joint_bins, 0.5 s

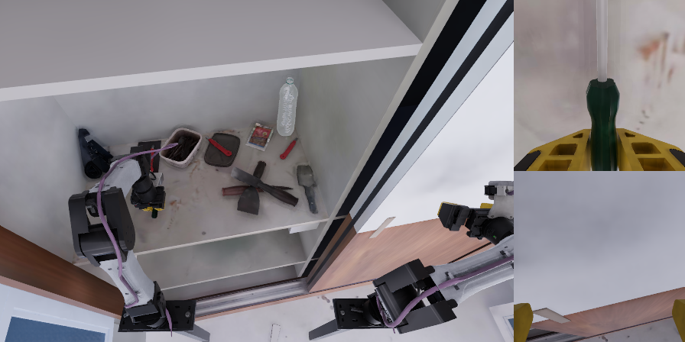R joints -73 68 78 -76 -54 -59, 191 -480 310, 84 1 -54, -2 -100 -4, 94. L joints 9 107 75 -60 0 6, 322 365 59, -3 0 -100, 6 -100 0, 16. Camera -109 35 906, 57 -2 -82, -1 -100 1

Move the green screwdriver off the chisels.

128 128 128 128 128 128 255 164 137 130 132 127 151 24
